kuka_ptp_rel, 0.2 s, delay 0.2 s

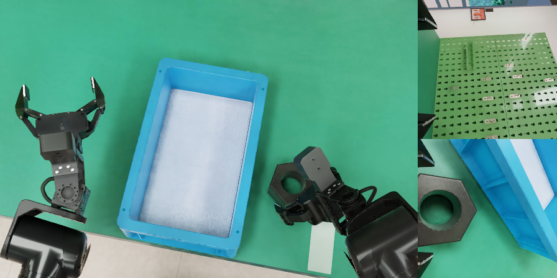R joints -19 -26 39 -100 -16 60 20, 473 -73 25, 38 45 -81, 76 -64 0, 107. L joints 13 21 2 -110 12 -1 25, 519 386 277, 92 34 19, 36 -93 -9, 107. Camera 136 44 1078, 37 7 -93, 19 -98 0

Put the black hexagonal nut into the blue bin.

R: PTP_REL {A1 -0.05, A2 -0.02, A3 0.00, A4 0.02, A5 -0.04, A6 0.08, A7 0.08}
R: GRIP(68.2)
